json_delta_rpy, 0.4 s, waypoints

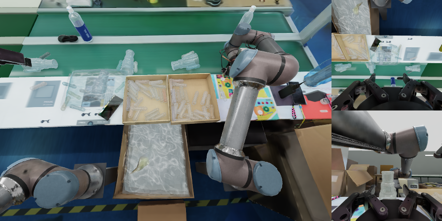R 482 -475 125, -99 0 13, 0 100 1, 87. L 374 442 423, 48 0 -88, 0 100 0, 88. Camera 77 0 755, 36 -3 -93, -4 -100 2

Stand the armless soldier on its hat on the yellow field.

{"right": {"position": {"x": -71.2, "y": -1.9, "z": -7.6}, "rotation": {"roll": -0.1, "pitch": -0.2, "yaw": -0.1}}}
